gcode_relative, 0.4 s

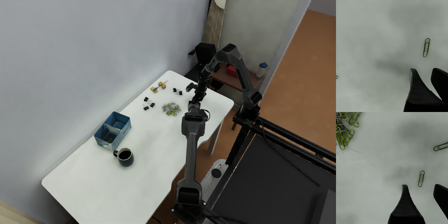R 324 -350 36, 1 4 -100, -2 -100 -4, 42. L 237 -116 47, 0 -3 -100, -86 50 -1, 25. Camera -98 575 1120, 38 -51 -77, -80 -60 0

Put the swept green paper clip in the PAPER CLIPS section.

T1 G91 G1 X0.4 Y0.3 Z0.5 A0.1 B0.2 C0.0 S41.9
T2 G91 G1 X-9.7 Y-9.7 Z-3.6 A-0.1 B-0.4 C0.4 S26.1
